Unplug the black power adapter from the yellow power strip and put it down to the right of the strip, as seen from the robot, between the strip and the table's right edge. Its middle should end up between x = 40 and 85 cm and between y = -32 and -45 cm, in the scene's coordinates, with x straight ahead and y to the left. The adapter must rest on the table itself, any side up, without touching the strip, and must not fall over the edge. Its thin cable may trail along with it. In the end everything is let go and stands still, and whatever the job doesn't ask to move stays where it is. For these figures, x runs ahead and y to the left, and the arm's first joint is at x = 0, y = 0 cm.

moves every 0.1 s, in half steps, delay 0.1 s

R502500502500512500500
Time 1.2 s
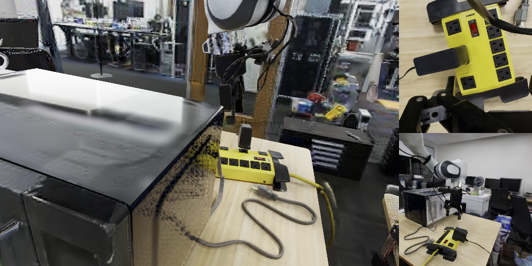C525 R531565406524597494465503407088e589446333

R505502507500524500500
R512504514500540500500
R516506523498550502500
R521508532498556502500
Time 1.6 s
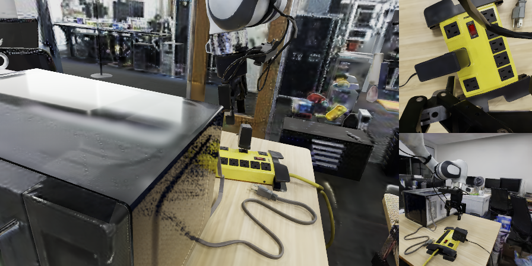C525 R532566407523597492454503411088e589446333

R523508539498558502500
R527512544496560501500
R527516544496560501500
R525522541496560499500
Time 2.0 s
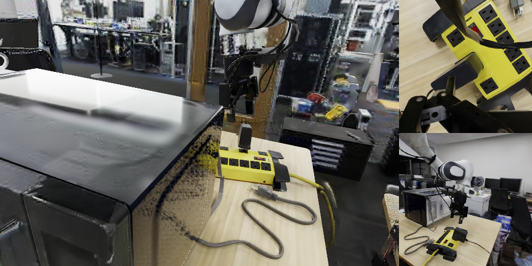C525 R536568412518597487432503427088e589448336

R524528537494560499500
R519534532494558499500
R517538530496558499500
R512538523496558501500
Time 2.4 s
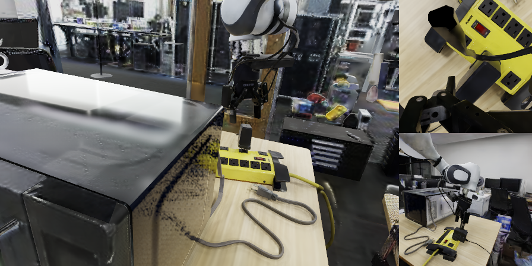C525 R541572418513597481414502450088e589451341

R507538518498558502500
R499526514500544502500
R496524509500540502500
R493520503500538502500
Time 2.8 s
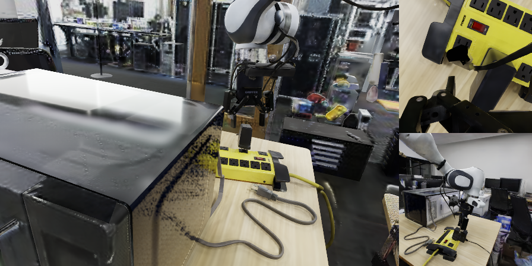C525 R543577419508597477404501473088e589453343

R494520501500538502500
R496522499500540502500
R498522498502542502500
R501520496502538502500
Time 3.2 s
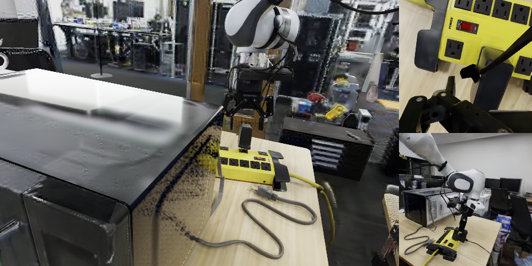C525 R541580420503597476400501490088e588454344

R503516496500534502500
R503512494500532502500
R503508496500524500500
R502504498500516500500
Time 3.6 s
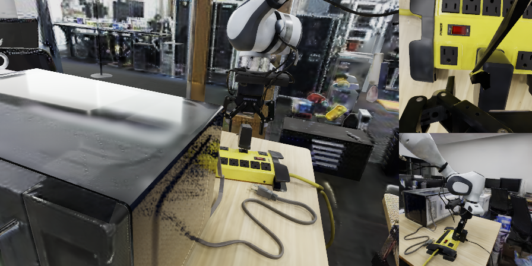C525 R541583419499597475400501505088e588454345

R502502498502510500500
R500502498502506502500
R500502498502506502500
R501502496
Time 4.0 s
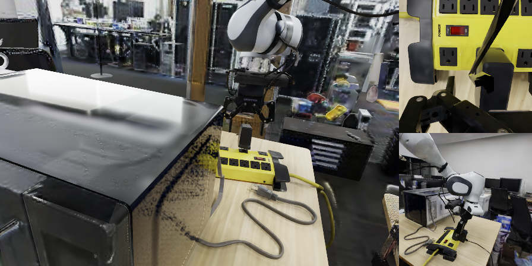C525 R541583419499597476400501509088e588454345

R503500496
R503498496
R501496496
R501494496
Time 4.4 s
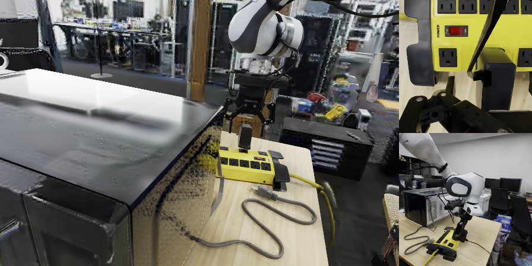C525 R542584419498597476401500511088e588454345

R501494496
R501494496
R500494498
hold
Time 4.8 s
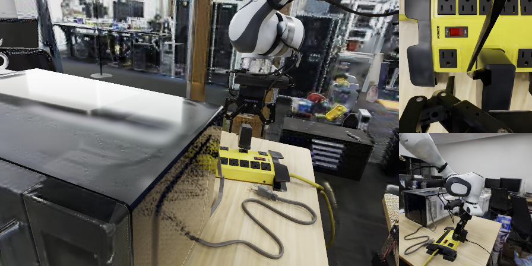C525 R542583419497597476401500511088e588454344

hold
hold
R500502500498500500460
R500502500498500500460
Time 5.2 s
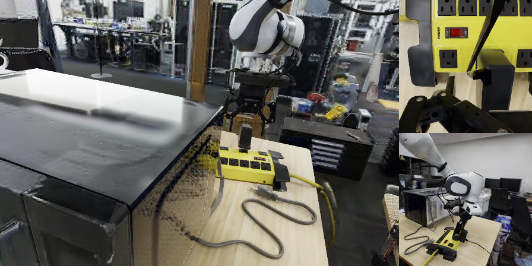C525 R542583419497597476401500511087e588454344

R500502500498500500460
R500502500498500500460
R500502500498500500460
R500502500498500500460
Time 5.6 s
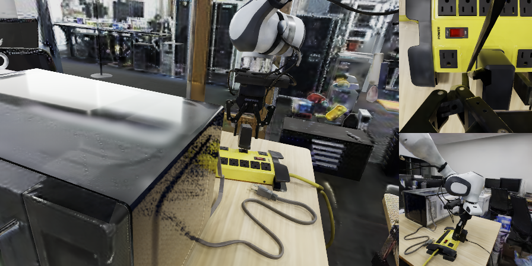C525 R542583419497597476401500511054e588454344

R500502500498500500460
R500502500498500500460
R500502500498500500468
R500502500498500500468
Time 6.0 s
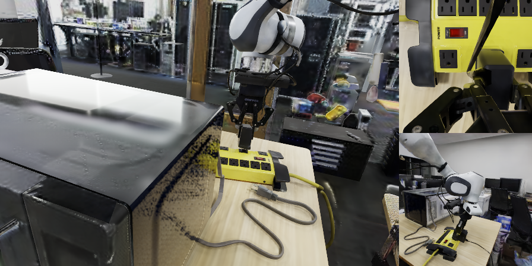C525 R542583419497597476401500511032e588454344

R500502500498500500468
hold
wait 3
R500494502
R499486504
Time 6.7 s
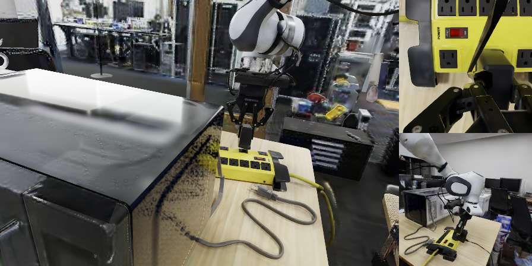C525 R542583419497597476401500511032e588454344

R501472508
R502456511
R502448513
R501442516
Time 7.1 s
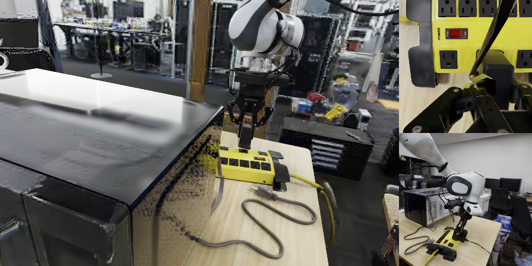C525 R542582419498597475401500511032e588454344

R501444516
R501450514
R502464511
R503476507
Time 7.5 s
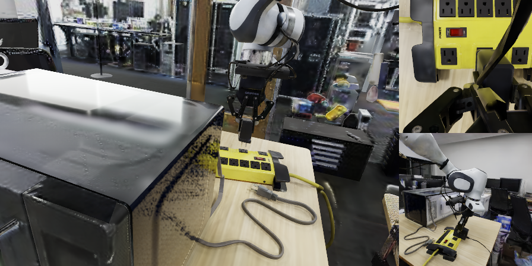C525 R541578420497596474401500511032e589453344

R503480505
R503480505506498499490
R503482505506498499490
R506486503
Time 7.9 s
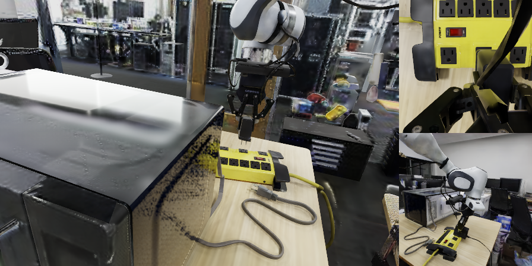C525 R541577421497597474401500511032e589453344

R504492501
R505500497
R505504495
R503506496
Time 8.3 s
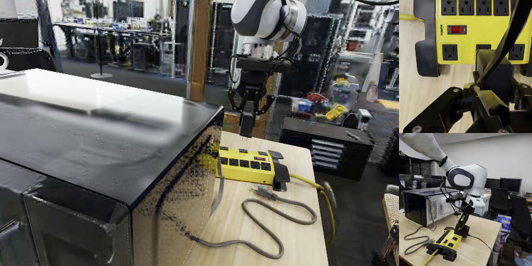C525 R542574421497597475401500511032e590452343

R498506498
R496504501
R496502501
R496500501
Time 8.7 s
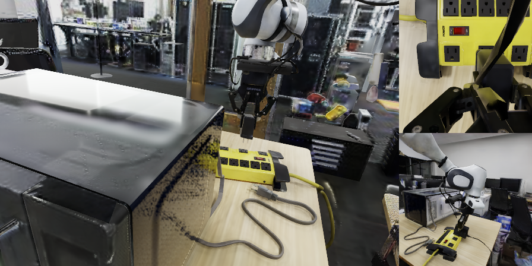C525 R542575421498597476401500511032e590452343

hold
hold
R499500516
R499500528
R498510557
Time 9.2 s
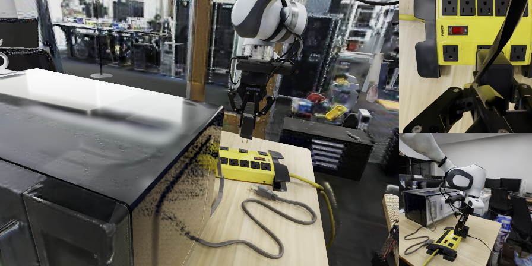C525 R542575421497597476401500510032e590452343

R499520585
R499526581
R497546585
R494558578492496499490
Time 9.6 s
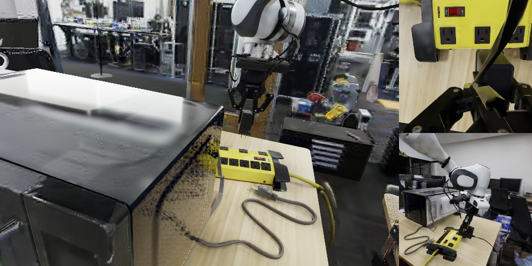C525 R542575429497598479401499512032e589455346

R490562575492496499490
R489552559492494501490
R487550546491494502490
R485546536491494502490
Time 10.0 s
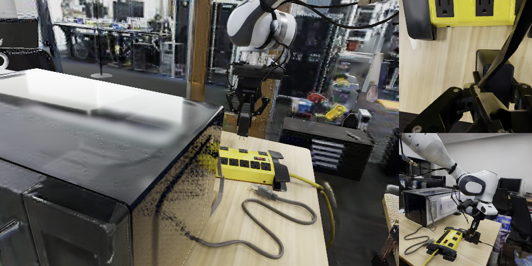C525 R543582438499598480401501513032e587463353

R484542530491496504490
R485540524491496504490
R488536520491496504490
R487532516491496504490
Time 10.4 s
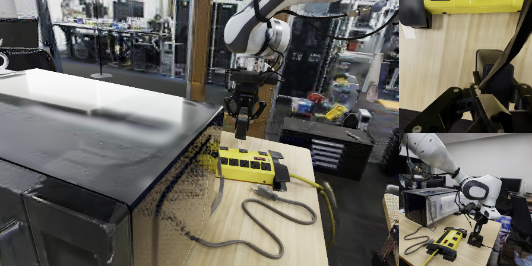C525 R543586442499598480401502513032e586468356

R488530512491496504490
R489530506491496504490
R489532504491496506490
R489530502491496506490
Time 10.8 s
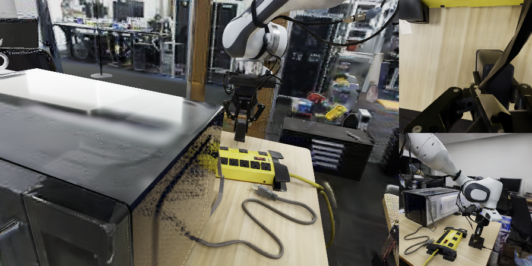C525 R543589443500598480401502512032e585470357

R489526504491496506490
R487520504493496507490
R487516506493496507490
R487514504493496507490
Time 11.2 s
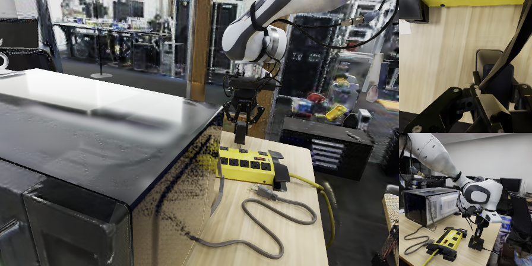C525 R543591443500598479401503512032e585472358

R487514504493496507490
R487516504493496507490
R489514504493498505490
R491508504495498503490
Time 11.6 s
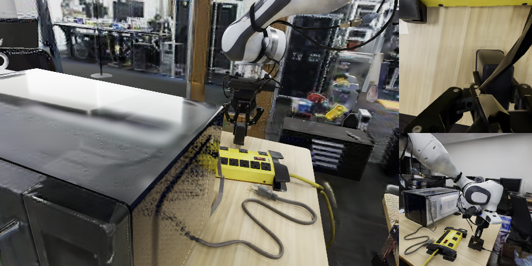C525 R542592443499597478401502511032e585473359

R493506505
R493504503
R494504501
R496504497
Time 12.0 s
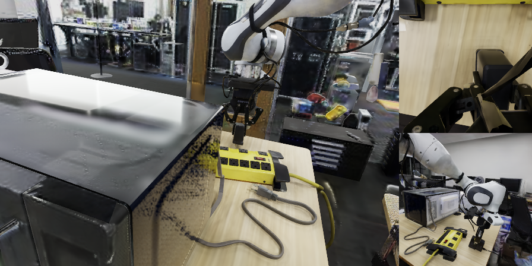C525 R542592444498597476401500510032e585475360

R499504496
R501504496
R501504496
R501504496
R501504496
R501502496
R501504496
R501502496
R501502496500502500521
R501502496500502500521
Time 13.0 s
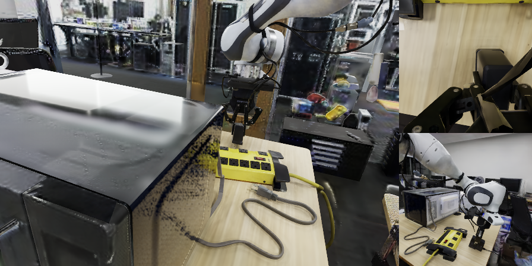C525 R541592444498597476401500510032e585475360

R501502496500502500521
R502500500500502500515
R503492507502502500506
R504486509
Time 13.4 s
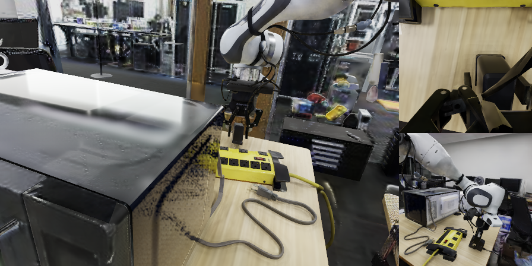C525 R541594442498597475401501510053e585476360

R504486509
R505486505
R506488503
R506490503
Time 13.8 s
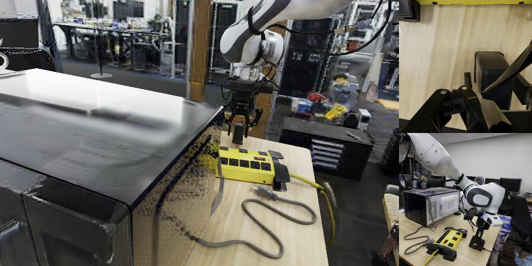C525 R541594443497597476401500511053e585476360

R504494499
R503498496
R502488498498498500522
R502474500498498500522
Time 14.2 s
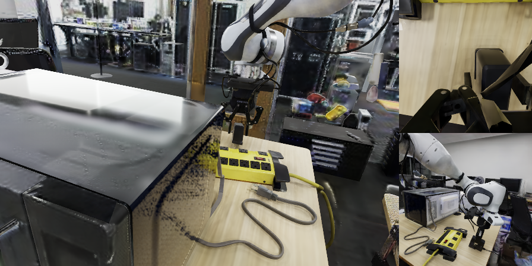C525 R541592444497597476401500511054e585475360

R505446507498498500533
R506422513498498498524
R505414515498498498516
R505416517498498498507
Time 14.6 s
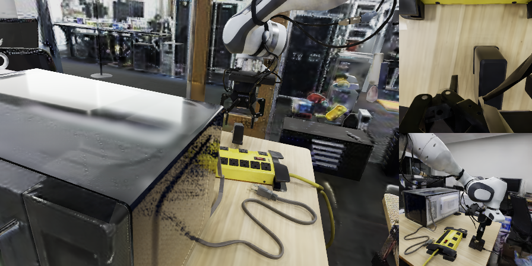C525 R541586446496597477401499511085e586472359

R506446511
R507474507497498495500
R508494503497498493500
R506504501497498493500
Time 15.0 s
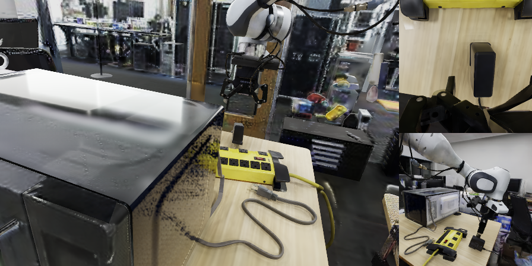C525 R541577447495597477401497512088e588469358

R506504503497498493500
R506504503497496493500
R503504507499496494500
R501506508
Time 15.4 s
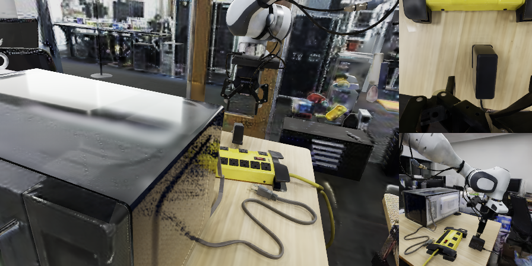C525 R542576446496597476401499511088e588470358

R499506508
R499506504
hold
hold
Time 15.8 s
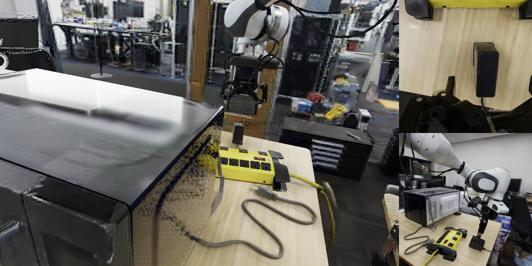C525 R542577447498597476401501510088e587471359

hold
hold
hold
hold
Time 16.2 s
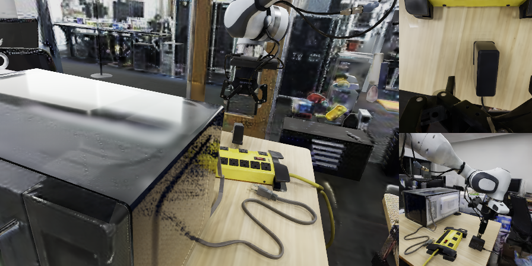C525 R542577448498597476401501510088e587471359

hold
hold
hold
hold
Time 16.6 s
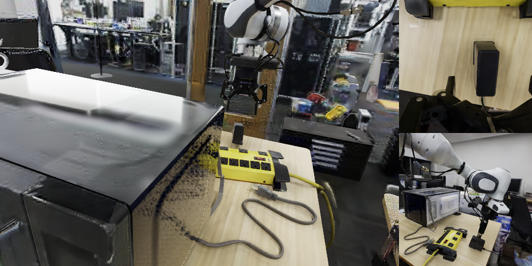C525 R542577448498597476401501510088e587471359

hold
hold
hold
hold
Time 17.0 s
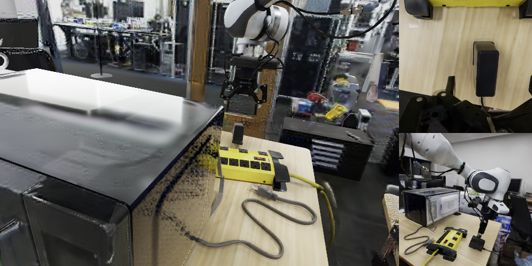C525 R542577448498597476401501510088e587471359

hold
hold
hold
hold
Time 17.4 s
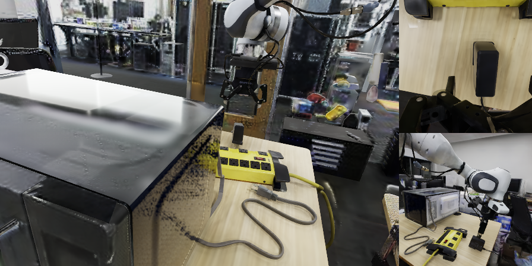C525 R542577448498597476401501510088e587471359

done
